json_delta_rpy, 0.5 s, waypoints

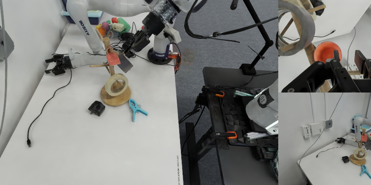R 580 -102 309, 63 47 -62, -25 88 41, 31. Camera 498 408 752, 5 -59 -80, -100 -8 0

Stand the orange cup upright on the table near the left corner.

{"arm": {"position": {"x": 37.3, "y": 13.3, "z": -20.4}, "rotation": {"roll": -0.6, "pitch": -1.2, "yaw": -0.5}, "grip": 0.36}}
